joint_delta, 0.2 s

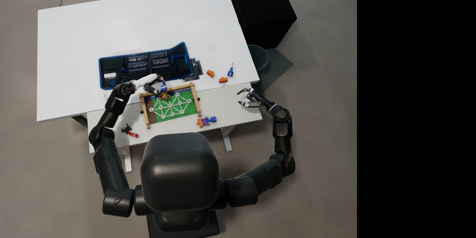R joints -19 -50 1 21 21 -5 47, 440 -338 152, 5 98 -20, 99 -2 16, 35, tips -33 86 168, -36 142 179, -33 94 115, -52 95 113, -70 99 108. L joints -56 30 -35 23 -6 10 -40, 521 44 167, -32 -78 -54, 92 -39 2, 31, tips 3 88 164, 5 142 177, 14 99 112, 32 102 111, 50 107 111. Camera 25 -5 1151, 31 -2 -95, -8 -100 -1

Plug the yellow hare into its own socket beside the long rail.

R499500499500500499497506t500500500 L510460499524527540564469i500500500
